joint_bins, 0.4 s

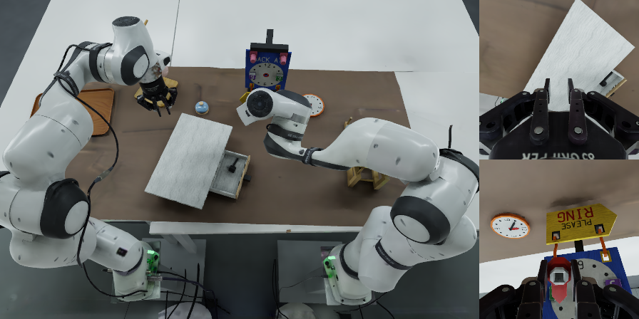R joints 68 -8 -26 -123 -47 129 -93, 505 -95 254, 60 -15 -78, 29 96 4, 26. L joints -28 -13 6 -114 -5 97 -32, 445 277 280, -12 -7 -99, 28 -96 3, 28. Camera -168 -4 1145, 44 1 -90, 2 -100 0

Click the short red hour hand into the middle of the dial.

130 144 135 122 47 112 188 0 128 117 131 116 139 136 143 81
